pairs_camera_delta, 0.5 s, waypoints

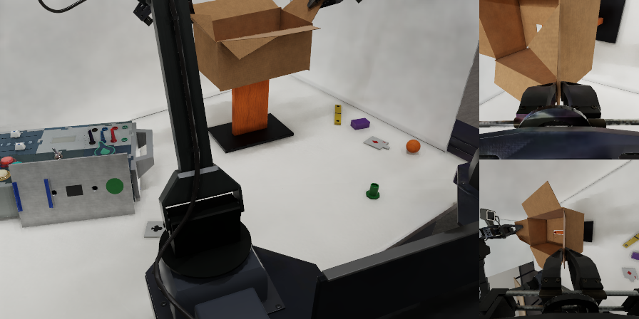R 177 -364 992, -71 60 36, 66 39 65, 2. L -111 -314 936, 48 32 82, -69 71 13, 2. Camera 586, 0 -83 -56

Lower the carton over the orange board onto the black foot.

R: position x=-1 y=+15 z=+11 rotation rx=-0.6 ry=+0.6 rz=-0.4 grip=-2 | L: position x=+1 y=+9 z=+4 rotation rx=+0.1 ry=+0.2 rz=-0.1 grip=-2
